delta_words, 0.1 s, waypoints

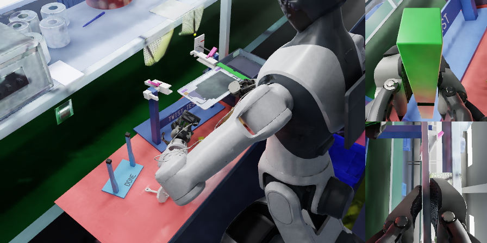R 186 843 1043, -98 0 -17, 0 -100 0, 7. L 12 972 1018, 17 3 99, 86 48 -16, 14. Camera 1140, 0 69 72, 100 0 0

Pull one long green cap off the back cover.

R right 0 tipaway 0 close 7 L right 3 down 10 away 9 tipnear 2 ccw 2 tipright 5 close 14
